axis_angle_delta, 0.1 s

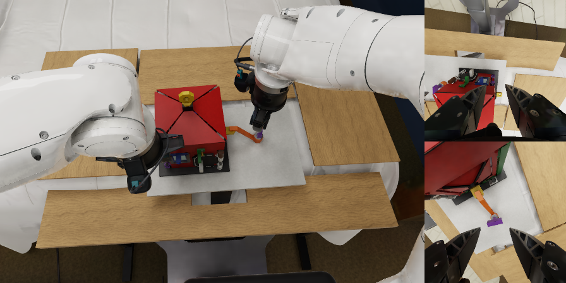R 436 -111 152, 0 0 -100, 90 -43 0, 56. L 300 152 236, 15 2 -99, -13 99 0, 37. Camera 89 34 735, 44 -2 -90, -4 -100 0

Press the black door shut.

right rotation: 0.59 -0.67 0.45 0.1; gripper: 5.6
left position: -0.3 3.3 1.7; rotation: -0.35 0.87 0.35 1.2; gripper: 5.6
